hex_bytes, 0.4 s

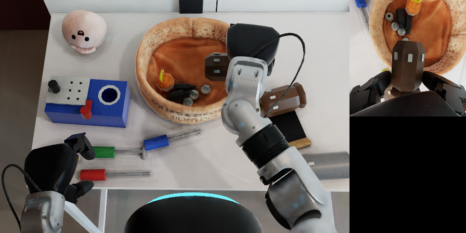R 92 734 422, -8 99 11, -5 -11 99, 48, tips -17 55 129, -18 112 126, -50 44 58. L -180 796 248, 41 89 20, 6 -24 97, 35, tips 10 61 124, 12 105 131, 46 41 54. Camera 849, -3 92 40, 100 3 0

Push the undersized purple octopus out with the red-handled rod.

800800800800800800FFF8008008008008008008008008008007FB7FE800800800A61800800800800800800800800800
